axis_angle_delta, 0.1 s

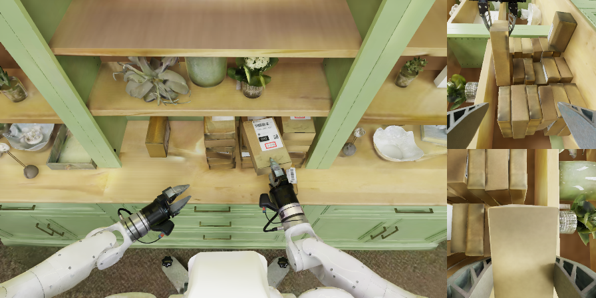R 464 -159 264, 97 24 0, 0 3 100, 48. L 386 133 220, 62 -78 -9, -6 7 -100, 75. Camera -3 3 1085, 54 0 -84, -1 -100 -1

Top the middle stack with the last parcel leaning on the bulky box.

right position: 3.4 1.7 1.3; rotation: 0.32 -0.11 -0.94 4.8; gripper: 0.3
left position: 0.0 0.0 0.0; gripper: 7.6
